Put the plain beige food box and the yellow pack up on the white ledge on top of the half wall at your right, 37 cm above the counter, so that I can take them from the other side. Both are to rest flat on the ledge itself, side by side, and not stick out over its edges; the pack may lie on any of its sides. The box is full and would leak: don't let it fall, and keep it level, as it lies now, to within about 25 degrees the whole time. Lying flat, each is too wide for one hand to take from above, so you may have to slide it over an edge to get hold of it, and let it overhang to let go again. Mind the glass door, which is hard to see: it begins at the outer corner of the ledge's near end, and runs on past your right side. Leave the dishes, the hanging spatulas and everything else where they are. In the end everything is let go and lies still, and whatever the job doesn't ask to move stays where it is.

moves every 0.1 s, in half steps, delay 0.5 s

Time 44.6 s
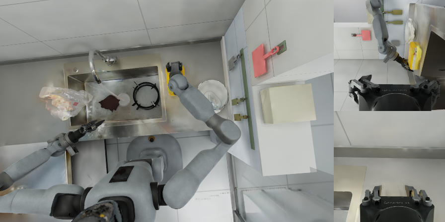C586 R498787352496575565599497510056e561709237 L401740254585500552501600500102e308661177

R495506407502498500500
R506508395498494502500
R504506395498494500500
R503506402498494500500e541510441
R501506408498494502500e537512441
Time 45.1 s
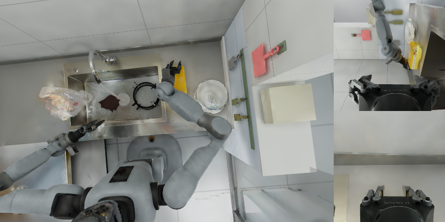C586 R503783350525560576596477486043e556714239 L401740254585500552501600500102e308661177

R502508433
R501508457
R498506479
R498506489
R499506496
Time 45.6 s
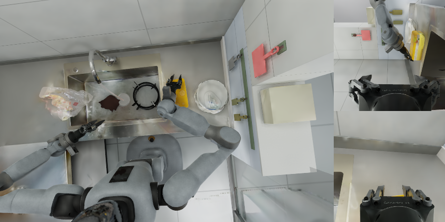C586 R505783325523559578597476490043e566714227 L401740254585500552501600500102e308661177

R499506496
R499506496
R499506496
R499506496
R499506496
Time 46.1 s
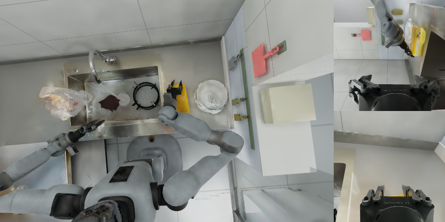C586 R505783320522559577597476490043e569717222 L401740254585500552501600500102e308661177

R499506496
R499506496
R499506496
R499506496
R499504496
R499504496e500522480
R499506496e496546460
R500506498e492558453
R500506498e486560450
R500506498e482558451
R500506498e480556451
R500506498e476556450
R500506498e472556451
R501506496e468554450
R503506497e465552452
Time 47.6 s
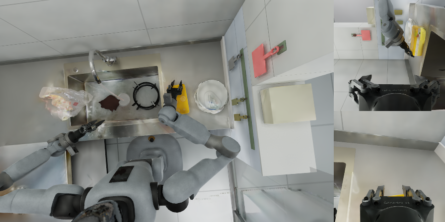C586 R505783319522559577597476491043e566727213 L401740254585500552501600500102e308661177

R503506497e463548451
R503506497e459546452
R505506497e455546453
R505506497e461536461
R507506497
